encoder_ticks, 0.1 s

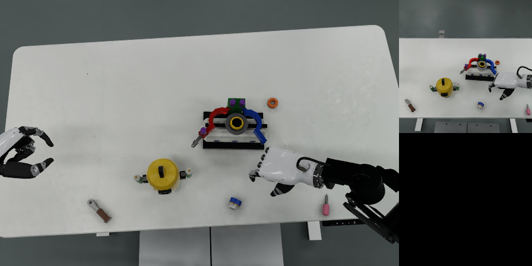R joints 32 -43 39 102 -127 23 24, 295 -130 80, -43 36 -83, 61 80 3, 49, tips -42 117 190, -43 182 204, -49 122 152, -69 128 142, -89 134 133. L joints -55 92 -6 -96 43 -19 -19, 349 346 220, 10 -86 -50, 99 12 1, 25, tips 37 98 198, 41 159 210, 44 111 155, 65 115 148, 87 119 142. Camera 158 27 959, 30 0 -95, 0 -100 0
2412,1557,2494,3207,608,2310,2320,49,-42,117,190,-43,182,204,-49,122,152,-69,128,142,-89,134,133,1419,3094,1982,952,2534,1837,1834,25,37,98,198,41,159,210,44,111,155,65,115,148,87,119,142

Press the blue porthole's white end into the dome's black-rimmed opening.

2430,1587,2472,3198,584,2312,2324,54,-42,117,190,-43,182,204,-49,122,151,-69,128,142,-89,134,133,1419,3094,1982,952,2534,1837,1834,31,37,99,198,41,158,210,44,111,155,65,115,148,87,119,142
